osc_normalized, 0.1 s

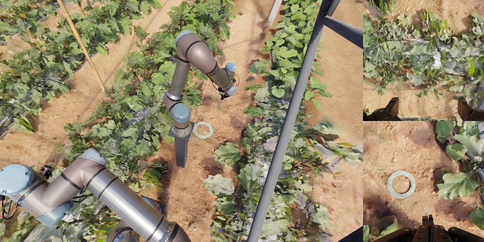R -234 -695 803, -2 10 -99, -79 61 7, 2. L 366 362 1214, 46 -1 -89, -1 100 -1, 88. Camera -215 348 1941, 17 -52 -83, -95 -32 0

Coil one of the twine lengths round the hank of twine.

[-0.006, -0.007, -0.008, 0.000, 0.000, 0.000, 1.00, 0.000, 0.000, 0.000, 0.000, 0.000, 0.000, -1.00]
